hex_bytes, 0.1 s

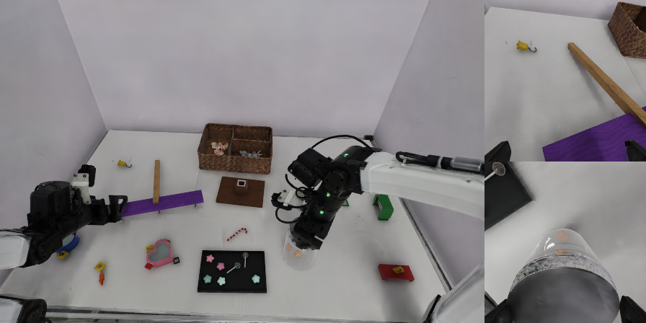R 171 571 387, -11 99 12, 51 -4 86, 85. L -358 586 490, 17 47 87, 98 -15 -11, 93. Camera 691, 1 67 75, 100 -2 0

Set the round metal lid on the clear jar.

8008008008037F380538C800800800800800800000
